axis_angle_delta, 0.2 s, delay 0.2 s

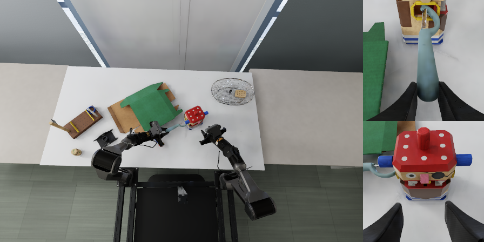R 268 -164 173, 64 41 -65, 52 -85 -2, 45. L 273 77 91, 39 -72 -57, -88 -48 1, 24. Camera 0 0 1108, 32 -2 -95, 3 -100 3

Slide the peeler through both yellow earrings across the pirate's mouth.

right rotation: -0.55 0.83 0.08 0.1; gripper: 4.5
left position: 2.1 -3.0 0.1; rotation: 0.04 0.37 0.93 1.0; gripper: 0.0
